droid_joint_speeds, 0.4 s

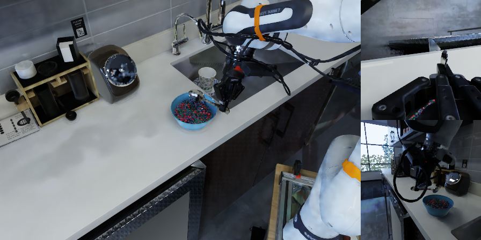R joints -6 -14 -40 -134 14 109 -15, 336 -246 330, 9 44 -90, 58 71 40, 4. Camera 257 466 1022, 21 -65 -73, -95 -31 0

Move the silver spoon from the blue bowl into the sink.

[0.00, 0.00, 0.00, 0.00, 0.00, 0.00, 0.00, 1.00]
